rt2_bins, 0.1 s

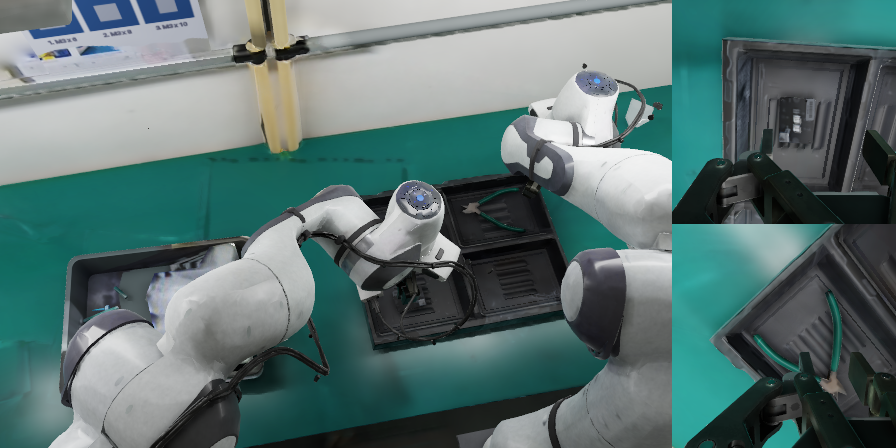R 525 -494 153, 0 0 -100, -74 67 0, 32. L 373 -161 158, 0 0 -100, 100 7 0, 69. Camera 2 30 1260, 42 -8 -90, -18 -98 0

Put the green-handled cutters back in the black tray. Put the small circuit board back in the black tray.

0 128 128 128 128 128 128 164 128 128 128 128 128 128 58
